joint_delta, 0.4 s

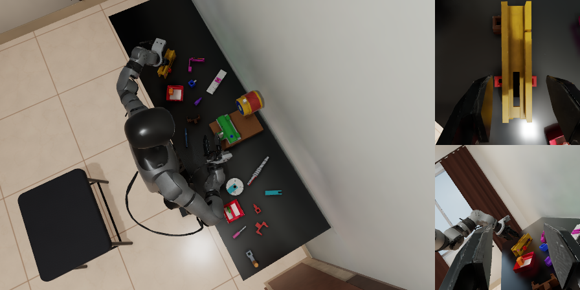R joints -39 -53 84 -12 96 -43 45, 214 0 186, 28 88 39, 83 -2 -55, 47. L joints 6 74 40 25 -81 71 23, 183 478 80, 35 35 -87, 70 -71 0, 49. Camera 87 -322 1257, 12 25 -96, 90 -44 0

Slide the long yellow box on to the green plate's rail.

R506501496495493503502501 L500500500500500500500501
